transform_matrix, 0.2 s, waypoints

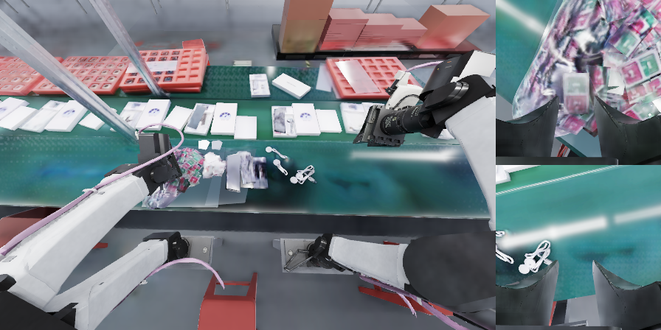R 333 -368 204, 53 -11 -84, -21 -98 0, 42. L 252 319 74, 45 50 -74, 52 -82 -24, 44. Camera 53 -1 571, 45 1 -90, 3 -100 0
right matrix: 0.821 -0.211 0.531 0.333 -0.178 -0.977 -0.114 -0.368 0.543 -0.001 -0.840 0.204; gripper: 0.042
left matrix: 0.729 0.519 0.447 0.252 0.280 -0.822 0.496 0.319 0.625 -0.236 -0.744 0.074; gripper: 0.044

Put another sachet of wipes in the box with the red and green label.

right matrix: 0.821 -0.211 0.531 0.333 -0.177 -0.978 -0.115 -0.368 0.543 0.000 -0.840 0.204
left matrix: 0.732 0.518 0.442 0.255 0.263 -0.814 0.519 0.323 0.628 -0.264 -0.732 0.067
